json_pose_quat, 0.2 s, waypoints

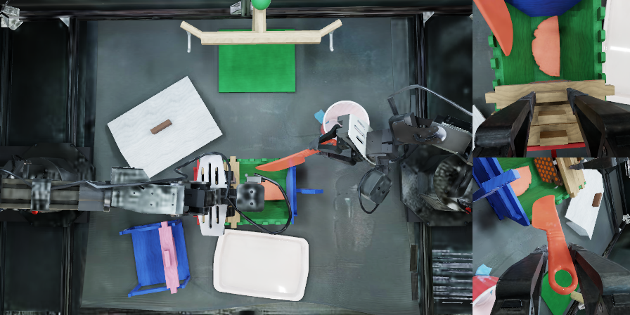R 68 -143 178, -10 76 -64, 36 63 69, 21. L -17 27 120, 0 -42 -91, -100 0 0, 33. Camera 5 0 900, 7 2 -100, -1 -100 -2
{"right": {"position": [0.068, -0.143, 0.178], "rotation": [0.122, -0.145, -0.894, -0.405], "gripper": 0.021}, "left": {"position": [-0.017, 0.027, 0.120], "rotation": [0.152, 0.692, -0.689, 0.151], "gripper": 0.033}}

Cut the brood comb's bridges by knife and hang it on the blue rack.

{"right": {"position": [0.069, -0.143, 0.178], "rotation": [0.122, -0.145, -0.895, -0.405], "gripper": 0.000}, "left": {"position": [-0.017, 0.025, 0.124], "rotation": [0.156, 0.690, -0.689, 0.156], "gripper": 0.000}}
